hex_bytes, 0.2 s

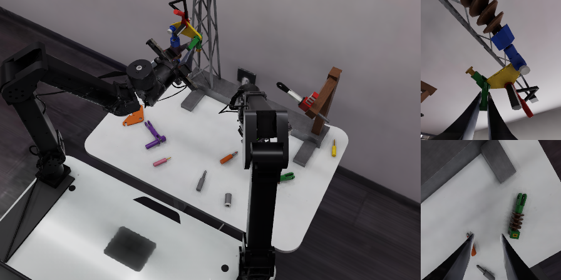R 144 1150 769, 23 97 9, 40 -1 -92, 45. L -48 886 917, 56 -10 82, -67 -63 38, 12. Camera 1233, 0 82 57, 100 0 0

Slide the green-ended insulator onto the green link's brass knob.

7EA8C88207127E286079B800800800800800800FFF
